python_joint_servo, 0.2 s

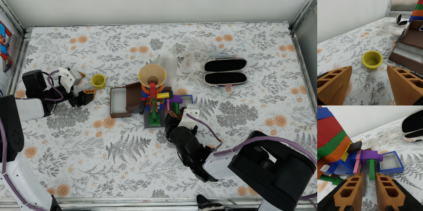R joints 50 108 31 50 34 38, 334 -54 53, 90 21 -38, 7 -93 -35, 20. L joints 11 122 58 21 57 39, 467 260 42, 58 -73 -36, -79 -62 -3, 71. Camera 5 -2 845, 42 0 -91, -1 -100 -1
right.servo_j([0.870, 1.881, 0.546, 0.864, 0.596, 0.658])
right.gripper.move(0.020)
left.servo_j([0.193, 2.122, 1.013, 0.368, 0.987, 0.689])
left.gripper.move(0.071)

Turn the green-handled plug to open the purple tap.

right.servo_j([0.870, 1.882, 0.546, 0.865, 0.596, 0.657])
left.servo_j([0.215, 2.047, 0.989, 0.278, 1.010, 0.727])
left.gripper.move(0.072)
